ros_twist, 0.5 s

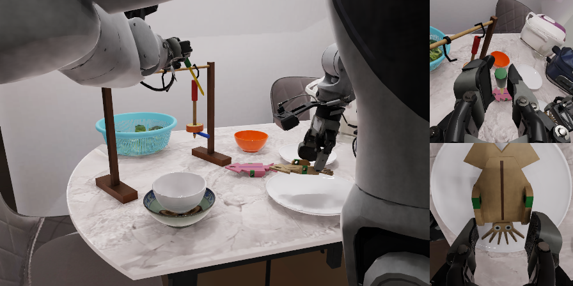R 237 -127 93, 10 21 -97, 83 -56 -4, 60. L 453 89 345, 52 -85 -8, -78 -51 35, 13. Camera -193 560 407, 71 -63 -32, -66 -75 0

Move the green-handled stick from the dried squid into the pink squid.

right_twist: {linear: {x: -0.039, y: -0.033, z: -0.063}, angular: {x: -0.23, y: -0.04, z: 0.27}}
right_gripper: {position: 0.045}
left_twist: {linear: {x: 0.000, y: 0.000, z: 0.000}, angular: {x: 0.00, y: 0.00, z: 0.00}}
left_gripper: {position: 0.000}
